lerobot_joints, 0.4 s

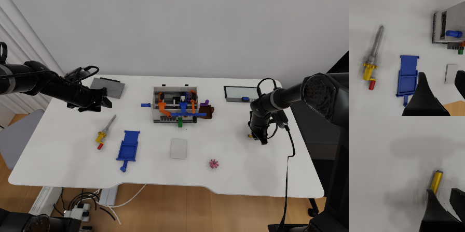R joints 5 133 -67 -30 30 112, 360 -337 33, 1 -26 -96, -100 -10 2, 25. L joints 7 101 -56 -40 39 26, 366 255 206, 28 -36 -89, 7 -92 39, 42. Camera 22 -2 684, 54 2 -84, 3 -100 0
{"right_j1.pos": 4.5, "right_j2.pos": 132.9, "right_j3.pos": -67.0, "right_j4.pos": -30.0, "right_j5.pos": 30.3, "right_j6.pos": 112.5, "right_grip.pos": 25, "left_j1.pos": 6.9, "left_j2.pos": 100.5, "left_j3.pos": -56.5, "left_j4.pos": -39.9, "left_j5.pos": 39.2, "left_j6.pos": 25.8, "left_grip.pos": 42}

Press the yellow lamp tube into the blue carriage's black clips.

{"right_j1.pos": 3.7, "right_j2.pos": 135.5, "right_j3.pos": -67.8, "right_j4.pos": -32.1, "right_j5.pos": 27.4, "right_j6.pos": 114.5, "right_grip.pos": 24, "left_j1.pos": 6.9, "left_j2.pos": 100.5, "left_j3.pos": -56.5, "left_j4.pos": -39.9, "left_j5.pos": 39.2, "left_j6.pos": 25.8, "left_grip.pos": 41}
